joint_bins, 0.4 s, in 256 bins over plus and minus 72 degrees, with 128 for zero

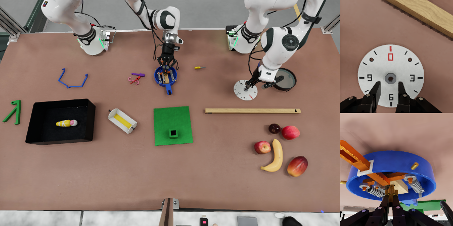R joints 62 34 22 -118 -74 111 -31, 225 -18 53, 75 -14 -65, 18 98 -1, 10. L joints -1 -7 -5 -168 -3 162 -30, 334 501 63, 0 0 -100, 46 -89 0, 32. Camera 819 26 939, -33 -2 -94, 0 100 -2

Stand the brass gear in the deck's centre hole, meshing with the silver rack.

128 128 128 128 128 128 128 0 128 128 128 128 128 128 128 89
